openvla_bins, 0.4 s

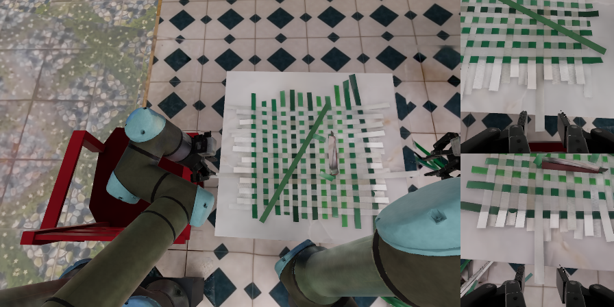R 566 36 804, -23 31 92, -1 -95 32, 40. L -56 39 848, 41 32 85, -2 94 -34, 39. Camera 916, -6 -32 -94

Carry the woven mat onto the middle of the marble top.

130 125 119 128 128 128 116 124 125 120 128 128 128 115
